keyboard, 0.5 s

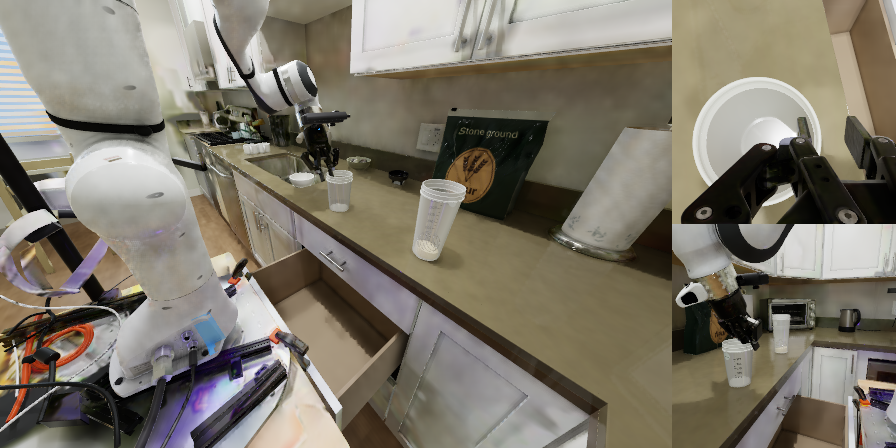R -29 225 690, 27 85 -45, -87 2 -49, 33. Camera 855, 0 51 86, 100 0 0

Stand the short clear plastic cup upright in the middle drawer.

> a1 r4 x33
